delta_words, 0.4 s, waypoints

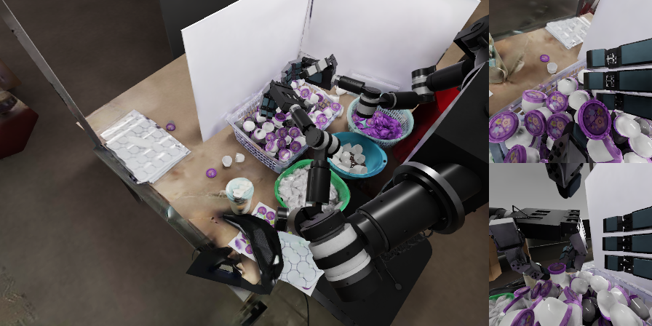R 199 868 907, -64 -8 -76, 55 -74 -39, 70, tips -113 -53 138, -126 -133 138, -102 -153 138, -78 -173 131. L 140 986 796, -32 90 -29, -78 -8 62, 26, tips -112 65 131, -110 114 128, -71 114 125, -50 134 119. Camera 1208, 0 86 51, 100 0 0

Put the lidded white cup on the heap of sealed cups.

R right 0 close 1t500500500i500500500m499499500r500499500 L down 4 tipaway 0 close 1t500499500i500500500m500500500r500500500
